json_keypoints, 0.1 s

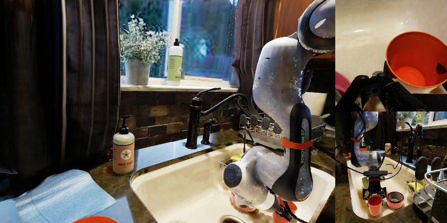R 315 -79 -162, -19 -79 -58, -98 22 2, 70. Camera 122 614 310, 82 -54 -20, -54 -84 7
{"arm": {"points": [337.7, 15.7, -92.2, 358.9, -89.0, -162.8, 271.5, -69.6, -161.0]}}

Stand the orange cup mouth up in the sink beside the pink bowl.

{"arm": {"points": [342.3, 14.5, -99.1, 343.9, -85.7, -169.7, 295.6, -74.0, -169.8]}}
